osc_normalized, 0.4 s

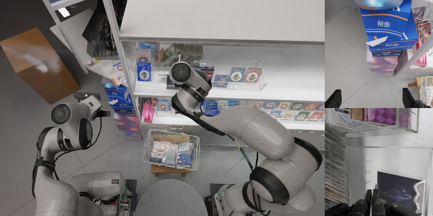R 563 -5 613, 62 -1 -78, -78 -1 -62, 6. L 350 405 535, 48 1 -88, -1 -100 -1, 89. Camera -84 42 1379, 49 3 -87, 5 -100 -1

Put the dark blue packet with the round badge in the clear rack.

[0.001, 0.003, -0.001, 0.000, 0.000, 0.000, 0.99, 0.000, 0.000, 0.000, 0.000, 0.000, 0.000, -1.00]
